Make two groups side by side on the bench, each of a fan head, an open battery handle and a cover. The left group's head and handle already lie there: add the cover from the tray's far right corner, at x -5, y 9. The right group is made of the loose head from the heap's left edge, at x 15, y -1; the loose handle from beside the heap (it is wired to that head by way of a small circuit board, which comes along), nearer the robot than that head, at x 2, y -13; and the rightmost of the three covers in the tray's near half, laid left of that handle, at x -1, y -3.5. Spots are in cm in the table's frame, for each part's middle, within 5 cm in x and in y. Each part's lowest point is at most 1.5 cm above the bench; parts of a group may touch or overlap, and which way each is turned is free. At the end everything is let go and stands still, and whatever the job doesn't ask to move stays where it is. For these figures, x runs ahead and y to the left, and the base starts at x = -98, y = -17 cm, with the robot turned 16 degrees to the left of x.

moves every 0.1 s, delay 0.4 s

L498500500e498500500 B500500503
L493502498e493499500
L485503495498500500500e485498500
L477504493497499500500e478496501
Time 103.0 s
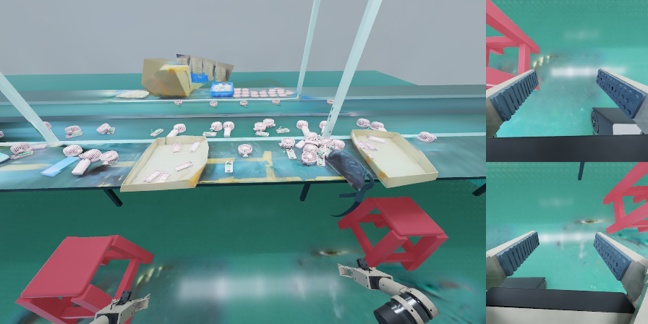C541 R609702316504585552600499495076e613634210 L387724297499587549600500502077e381633197 E500540

L470504493498499500500e472494501
L463503492497499500500e466491502
L456501492496499501500e461489505
L451498493496498501500e457485506
L447493495496497501500e454480509
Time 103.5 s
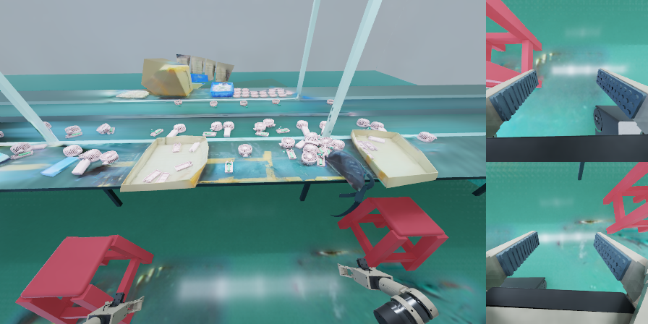C541 R609702316504585552600499495076e613634210 L375726294498589546600500504077e370630198 E500540

L444488498496497501500e453476511
L442483502497497501500e453471514
L441476506497497502500e453466518
L442470511497496502500e456462521
L445465516498495502500e459458524
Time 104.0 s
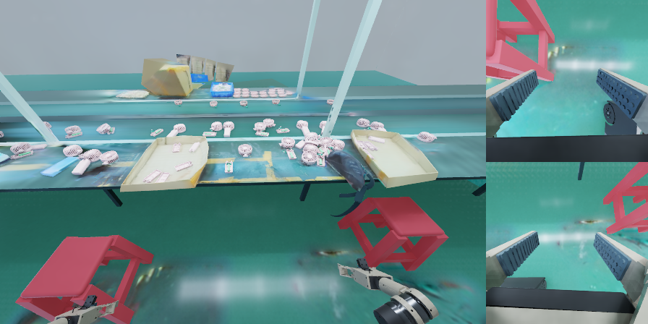C541 R609702316504585552600499495076e613634210 L350723291496592539600501508077e350621203 E500540

L449459520499496502500e463453527
L455454525500496502500e468450529
L462451529500496502500e474449532
L470449532500496501500e481448534
L478448535501496501500e487448535
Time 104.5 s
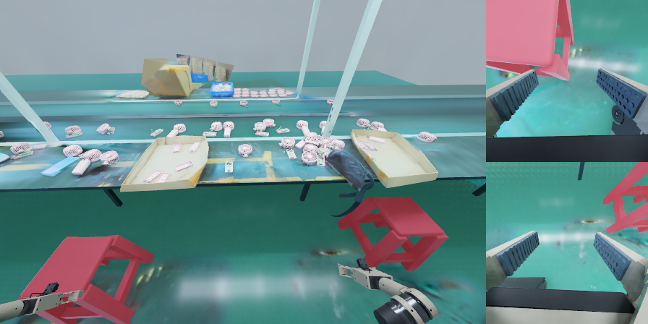C541 R609702316504585552600499495076e613634210 L317703300490593534598504517077e326597217 E500540

L486447537502497501500e493448535
L493448536502497501500e499450534
L501452535e504453534
L508457533501499500500e508457533
L511457534502498500500e511459529
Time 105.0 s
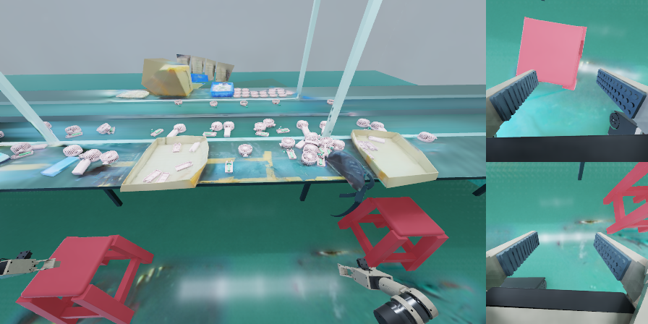C541 R609702316504585552600499495076e613634210 L304675319486592535597505526077e318569235 E500540

L515461530502498500500e514464527
L518469525e515469523
L518473522501500499500e516474520
L517479518e514479517
L514483514501500500500e512484513
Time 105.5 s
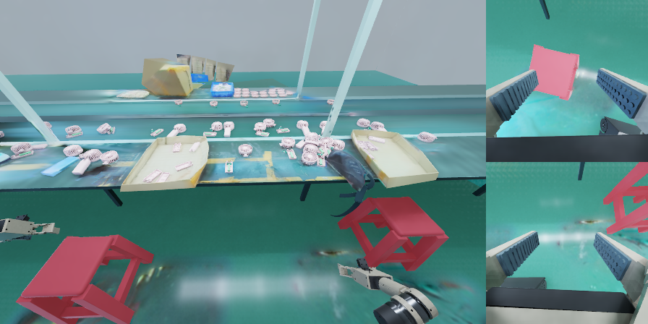C541 R609702316504585552600499495076e613634210 L311652336485592537596504529077e323547250 E500540

L511489510e509488509
L506494505e506494506
L502498501e502498502
hold
hold
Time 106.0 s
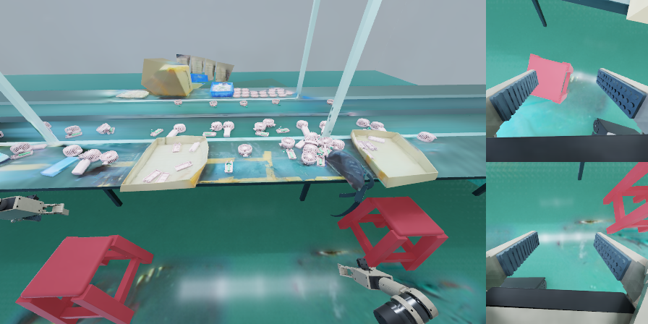C541 R609702316504585552600499495076e613634211 L318642344486591539596502529077e328537258 E500540

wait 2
B505501496
B510502491
B515503488
B518504488
B519504485
B519504485
B519504485
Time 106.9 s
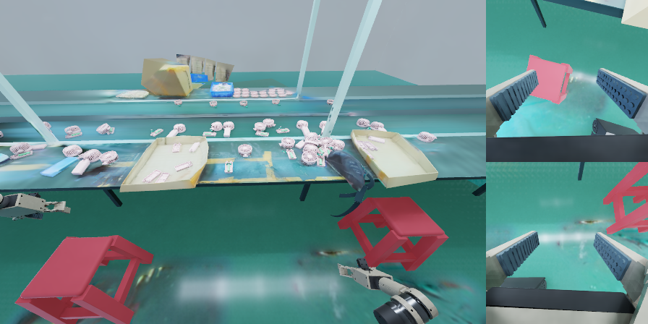C541 R609702317504585552600499494076e613634211 L319642346486591539596502529077e330536261 E500540

B520504485
B520504484
B520504484
B519504484
B519504485
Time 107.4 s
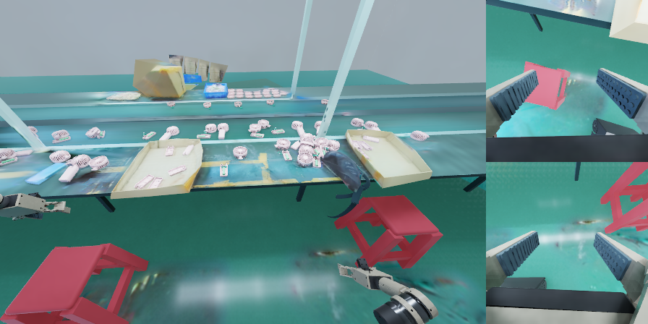C540 R607702311504585552600499494076e610635205 L317643341486591539596502529077e327537255 E500540

B519504485
B519504485
B519504485
B519504485
B519504485
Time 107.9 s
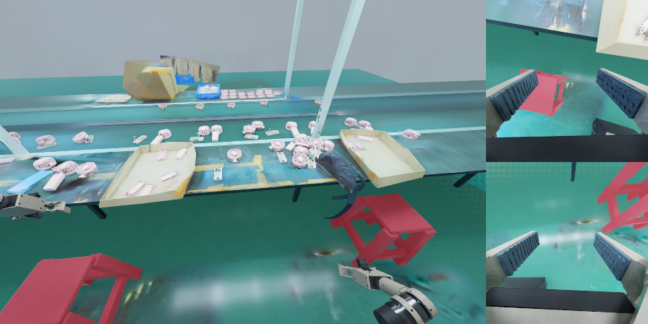C540 R611699313504585552600499495076e615632207 L321640342486591539596502529077e332534256 E500540

B520504485
B520504485
B520504485
B519504485
B519504485
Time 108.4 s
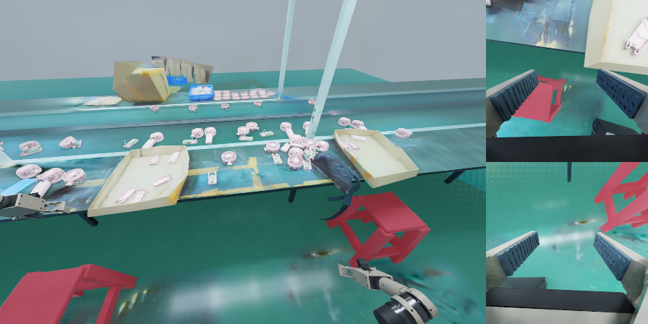C540 R614700314503585552600499496076e619633209 L324640338485591538595502531077e336534253 E500540

B519504485
B519504485
B519504485
B519505484
B519505484
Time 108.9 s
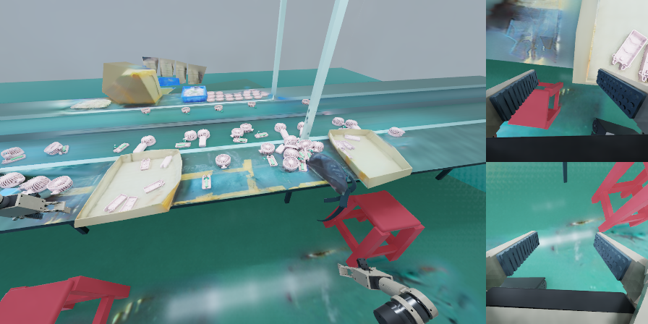C540 R612698312504585552600499495076e616631206 L322639341486591539596502529077e333533255 E500540

B519505485
B519504485
B519504485
B519504485
B520504484
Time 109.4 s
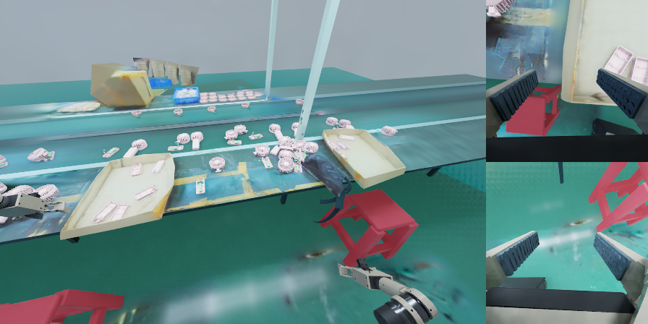C540 R613699315504585552600499495076e617632209 L323640343486591539596502529077e334534257 E500540

B520504485
B520504485
B519503485
B519503485
B519503484
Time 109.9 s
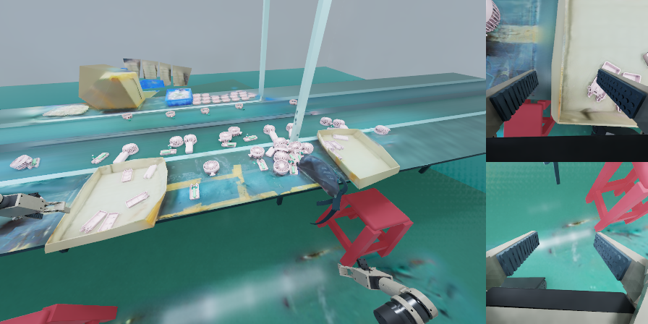C541 R610703315504585552600499495076e614636209 L320644342486591539596502530077e331538256 E500540

B519503484
B520503485
B520503485
B520503485
B520503485
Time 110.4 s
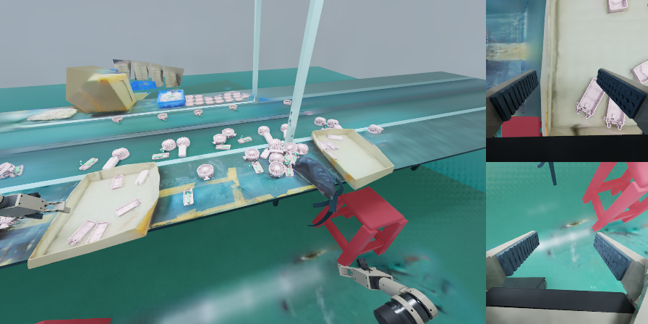C540 R612704313503585552600499495076e616636207 L321644339486591539595502530077e333538254 E500540

B519503484
B519502484
B519502485
B520502485
B520503485
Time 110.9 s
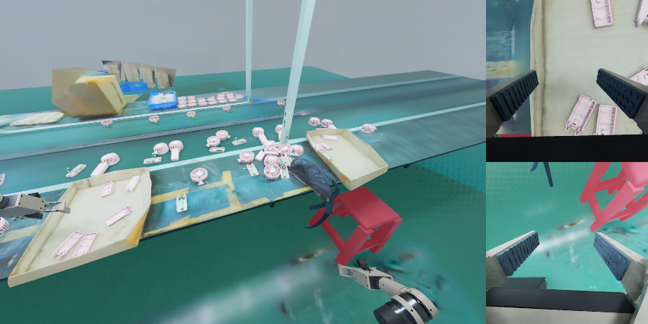C540 R612702313504585552600499494076e614635207 L321642344486591539596502528077e331536259 E500540

B520503485
B520503485
B519503485
B519503485
B519503485
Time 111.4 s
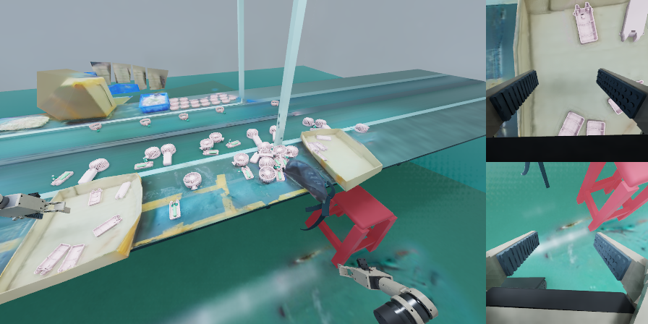C540 R611702315504585552600499494076e613634209 L321642346486591539596502528077e331536260 E500540

B520503485
B520503485
B520503485
B520503484
B519503485
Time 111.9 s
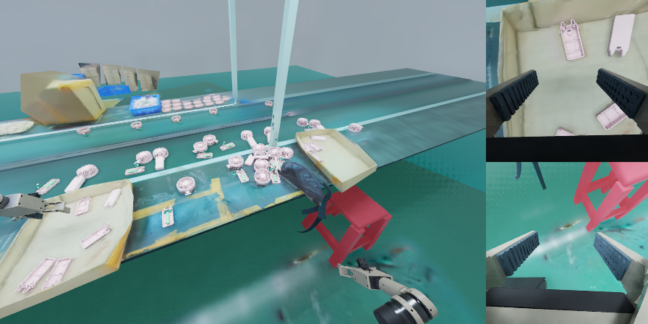C541 R610702313504585552600499494076e613635207 L320642343486591539596502528077e330536258 E500540

B519503485
B519503485
B520503485
B520503484
B520503484
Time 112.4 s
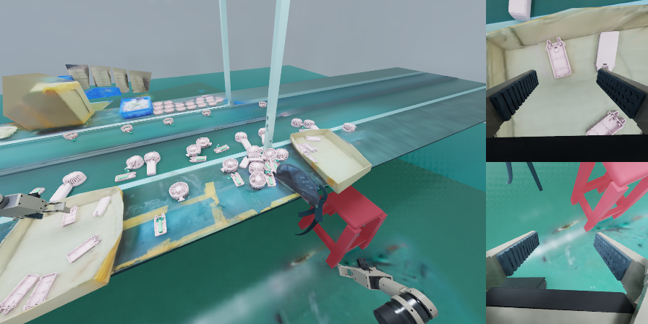C540 R609705313505585552600499493076e611638208 L319646346487591539596502528077e328540261 E500540

B520503485
B520502485
B519502485
B519503485
B519503484
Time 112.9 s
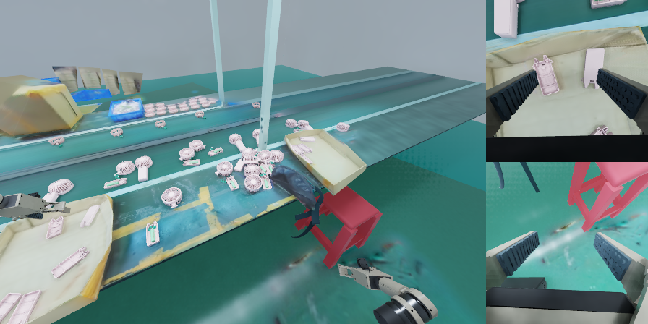C540 R613695314503585552600499495076e618628208 L323636340486591539595502530077e334530255 E500540

B515502489
B510501493
B506501496
hold
hold
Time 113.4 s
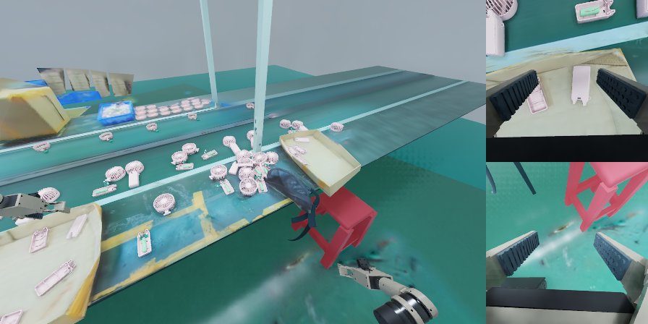C540 R614699315504585552600499495076e618632209 L324639343486591539596502529077e334533256 E500540

hold
E706558
E706558
E661520
E590501
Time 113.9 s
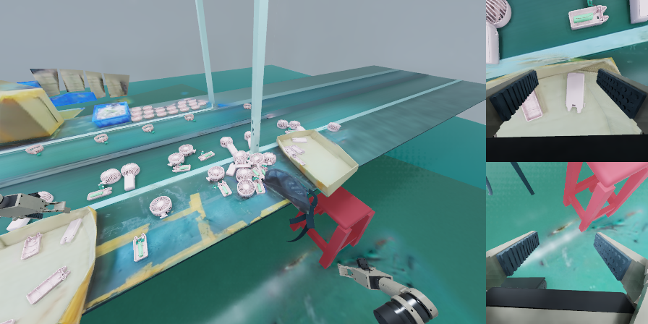C541 R612702315503585552600499496076e617635209 L322642339485591538595502531077e334536254 E512543

E524501
hold
hold
L500500501e501501501
L501501503e501505501
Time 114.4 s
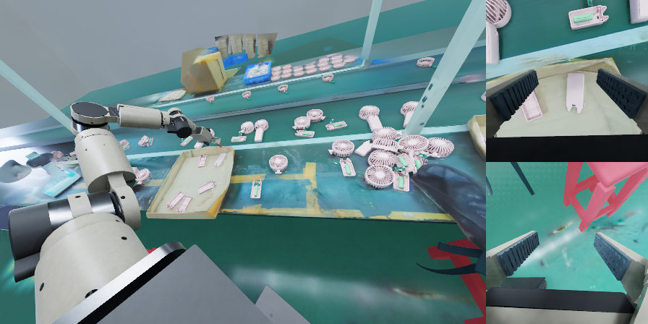C544 R633695227535585539576499435076e571628141 L421635427513591539593502465077e377529353 E541551

L501502503498501500500e499511502
L501504502496501500500e498516502
L502505500495501498500e496519502
L502505497494502496500e494520500
L503505494494502495500e493521499
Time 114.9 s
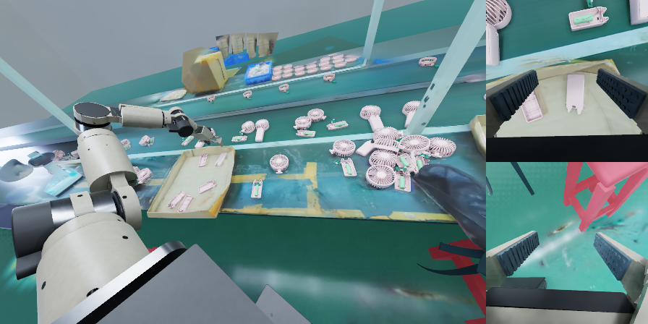C544 R633695226535585539575499434076e570628140 L422635428513592538593502463077e377532353 E541552

L504505490493503494500e492520498
L503503488493503493500e492518498
L503501490494502493500e492516497
L503500492495502495500e495512498
L502500494497501497500e497506498
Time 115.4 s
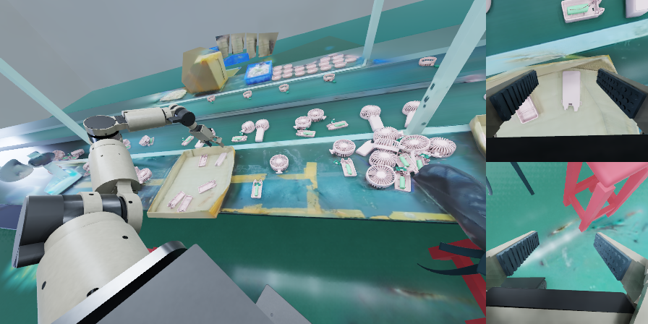C544 R633695226535585539575499434076e570628140 L423638425521594526591491460077e374542354 E541552

L501500498e497502499
hold
hold
hold
hold
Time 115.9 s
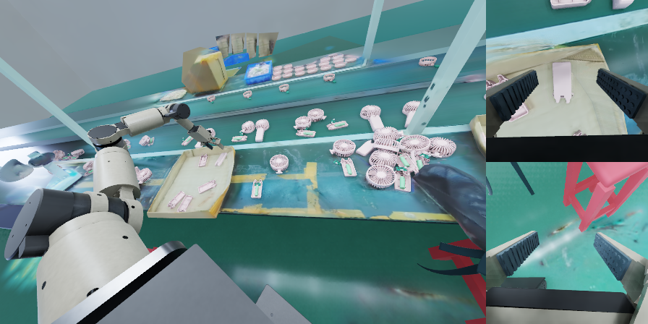C544 R633695226535585539575499434076e570628140 L424638422529594518589480459077e372548353 E541552

L500506500500501499484
L500512500500501499484
L500512500500500500488
L500512500
L500513500
L500514500500500499500
L500514500
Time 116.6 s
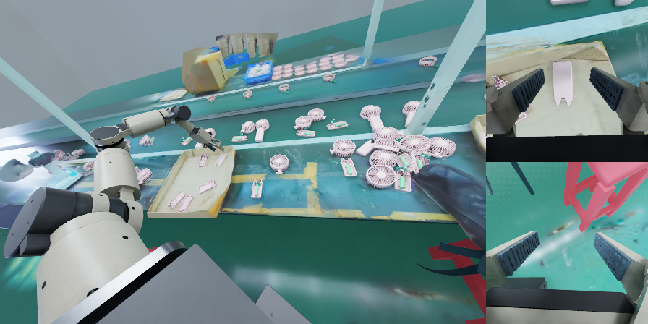C544 R633695226535585539575499434076e570628140 L424642422530594518588480458060e372549353 E541552

L499508500
L500508500
L500512500
L499508499
L500505500
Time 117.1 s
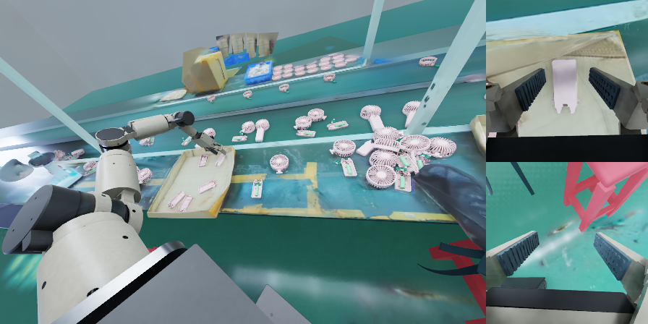C544 R633695226535585539575499434076e570628140 L424648422531593518588479458061e374552354 E541552

L500506500
L500504500500500500468
L500501500500500500468
L500500500500500500477
L500499500500500500484
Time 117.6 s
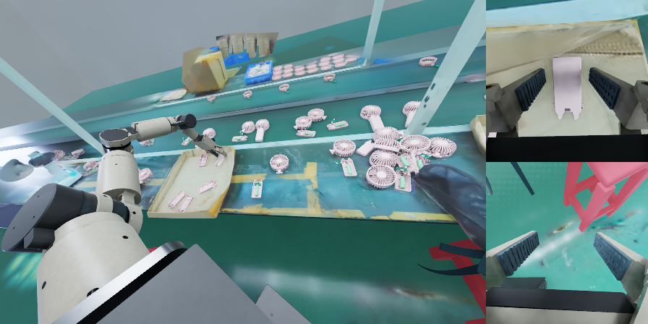C544 R633695226535585539575499434076e570628140 L424653422531593518588479458056e375553354 E541552

L500499500500500500484
L500500500500500500484
L501494500
L501488500
L502480498504503506490
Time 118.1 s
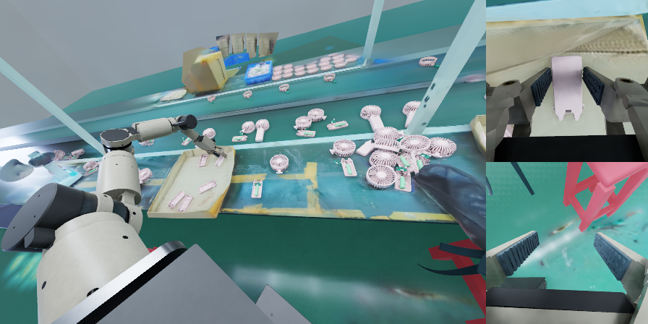C544 R633695226535585539575499434076e570628140 L425652422531593518588479458045e374552354 E541552

L503473497507505512490
L511465492505504509490
L516460488503502505490
L519461485502501502490
L522463482
L525466480
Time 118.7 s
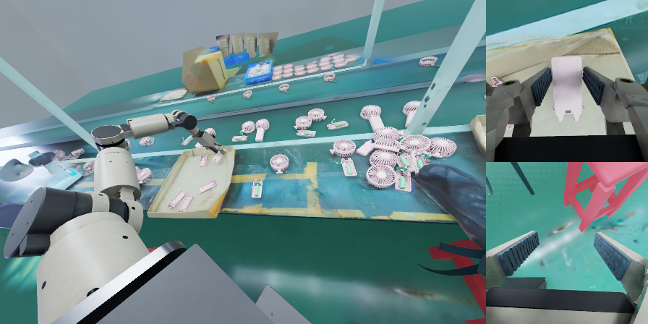C544 R633695226535585539575499434076e570628140 L427638419519595523588494452045e373546353 E541552

L527469478
L515483488
L503496499
hold
hold
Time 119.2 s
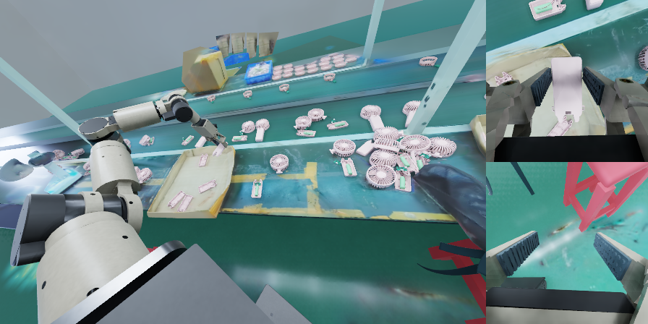C545 R633695226535585539575499434076e570628140 L439621408518595524587495452045e373540352 E541552

L502500500501500501490e503500501
L509502498502500504490e513499505
L520505493502500507490e526500509
L532510488503501509490e538504512
L545517479505502508490e547510512
L558523467504502506490e553519510
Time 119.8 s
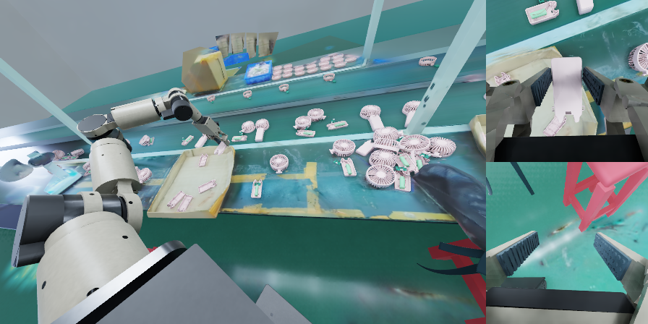C545 R633695226535585539576499434076e570628141 L441621408516595526588499452045e378540353 E541552

L565528454502503503490e558528507
L568532441501503499490e556535501
L566532432499502497490e553540495
L559529429496501495490e547541490
L547524433494499494490e536537487
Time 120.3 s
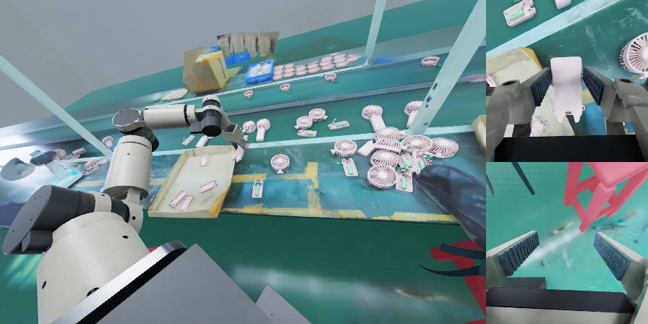C545 R633695226535585539575499434076e570628140 L469630393505594532586512450045e401547358 E541552

L533517446495499494490e525528488
L519509468497500496490e513516492
L506503489e506506497
hold
hold
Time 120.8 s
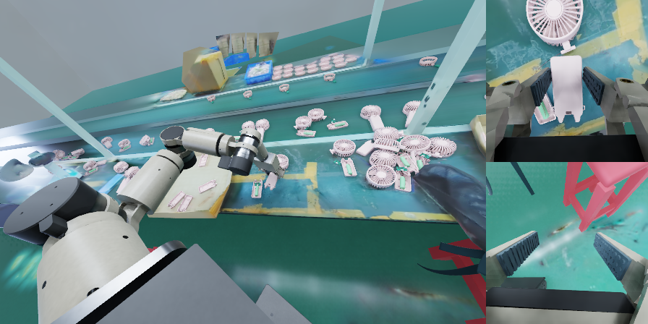C545 R633695225535585539575499434076e570628140 L498644357515595526587501450045e424565354 E541552

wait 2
L500505500
L500511500
L499514500500499501490
L499512500
L500511500
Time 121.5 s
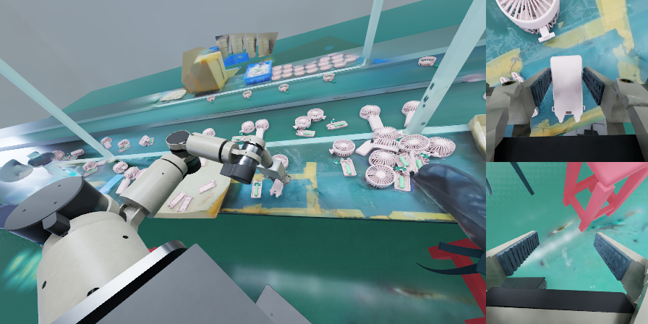C545 R633695226535585539575499434076e570628140 L499646356515595526587500450045e426569353 E541552

L500513500
L500507500
L499504500
L500506500
L500504500500500500515
